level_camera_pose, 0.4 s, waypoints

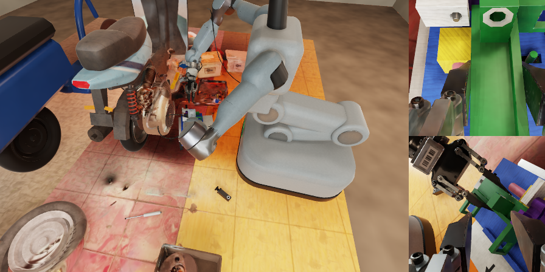R -86 848 1014, -2 55 -84, -67 62 42, 34. L -79 962 912, -7 70 71, 100 1 10, 36. Camera 1126, 0 76 65, 100 0 0
R478712503498555416433562542034 L480741478493570571600501510036

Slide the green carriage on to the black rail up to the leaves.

R479712503498555417433561542034 L480741478493571570600500510048
